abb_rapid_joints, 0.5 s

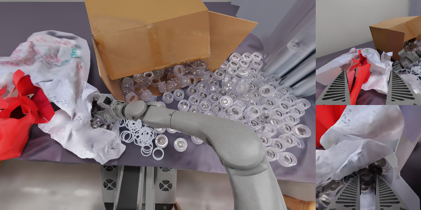R joints 10 -29 -122 -94 87 -1 7, 566 188 33, 27 80 -53, 95 -32 0, 42. L joints 148 12 -150 -167 -124 58 -17, 270 339 349, 93 2 -37, -9 -96 -28, 118. Camera 264 -147 690, 45 1 -89, 2 -100 -1
T_ROB_R: MoveAbsJ [9.5,-29.3,-122.0,-93.5,87.1,-1.3,7.2], vmax, fine, tool0;
T_ROB_R: g_MoveTo 42.4;
T_ROB_L: MoveAbsJ [148.0,12.0,-149.7,-167.0,-124.0,58.1,-16.9], vmax, fine, tool0;
T_ROB_L: g_MoveTo 118.4;

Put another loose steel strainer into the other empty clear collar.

T_ROB_R: MoveAbsJ [13.8,-35.4,-122.2,-104.9,91.0,-3.6,-2.5], vmax, fine, tool0;
T_ROB_R: g_MoveTo 38.3;
